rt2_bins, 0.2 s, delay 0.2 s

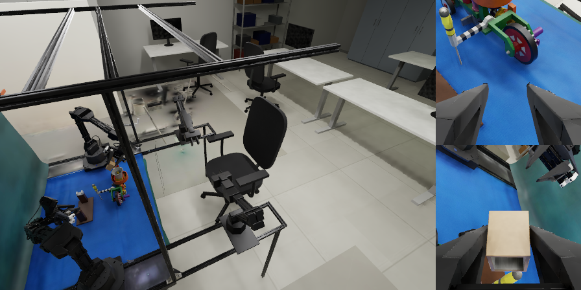R -145 -97 257, 45 88 -14, 67 -23 71, 32. L 54 136 231, -63 -63 -45, -71 70 0, 31. Camera -346 1033 1182, -32 -70 -63, -91 42 0

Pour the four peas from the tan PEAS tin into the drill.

0 146 132 131 122 132 110 255 128 128 128 128 128 128 131
